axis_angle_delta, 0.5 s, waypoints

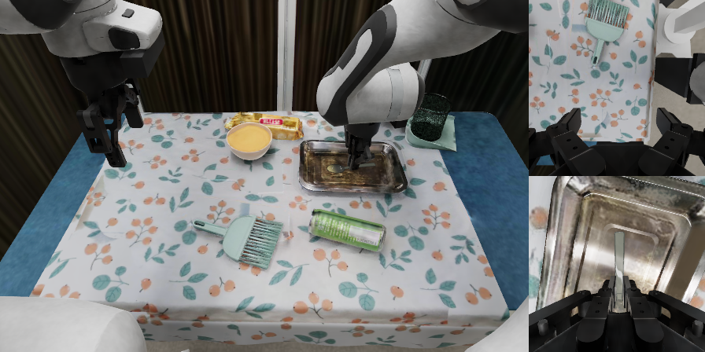R 565 -163 31, -1 1 -100, -97 -25 1, 8. L 323 246 305, -4 -1 -100, -100 -2 4, 85. Camera -72 14 657, 68 5 -73, 4 -100 -2

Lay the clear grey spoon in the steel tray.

right position: 0.3 0.1 -0.4; rotation: -0.48 -0.22 -0.85 1.8; gripper: 0.0
